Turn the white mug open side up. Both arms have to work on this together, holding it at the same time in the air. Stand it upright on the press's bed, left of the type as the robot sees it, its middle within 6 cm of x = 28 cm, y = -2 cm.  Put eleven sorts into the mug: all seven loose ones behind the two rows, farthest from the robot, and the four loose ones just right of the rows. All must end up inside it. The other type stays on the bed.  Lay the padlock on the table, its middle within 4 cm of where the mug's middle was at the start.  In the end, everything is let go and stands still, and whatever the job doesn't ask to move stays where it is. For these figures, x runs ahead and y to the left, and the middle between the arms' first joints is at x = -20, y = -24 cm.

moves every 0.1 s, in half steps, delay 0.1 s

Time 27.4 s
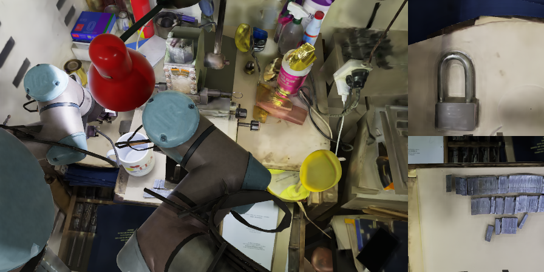C562 R492660324503596527401500512030 L427692365506596528400507500020

L517600494451514469500
L528608499445514470500
L530604503455510477500
L530598503468508483500
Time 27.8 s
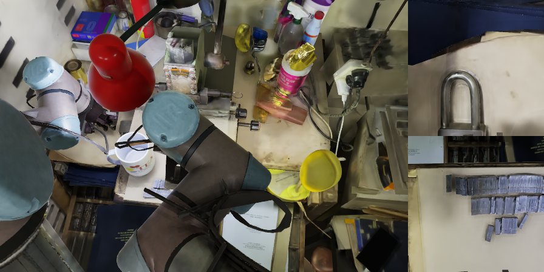C562 R492660324503596527401500512030 L429706365521598506402520503020

L528582501481506490500
L522568500489504495500
L518554498494502499500
L514542499
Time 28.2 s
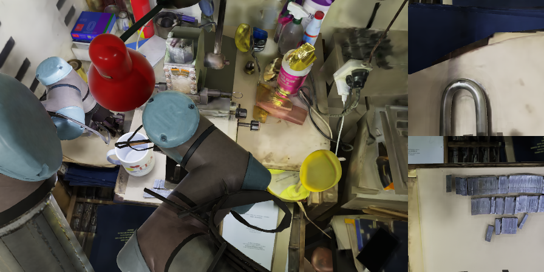C562 R492660324503596527401500512030 L431715365524597500403524504020

L510528499
L506518499
L504510500
L502506500
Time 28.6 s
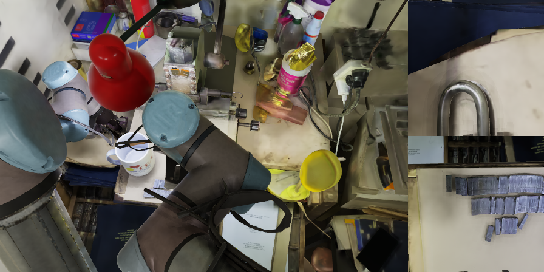C562 R492660324503596527401500512030 L432717365524597499403524504020

hold
hold
hold
L500498498500500500480
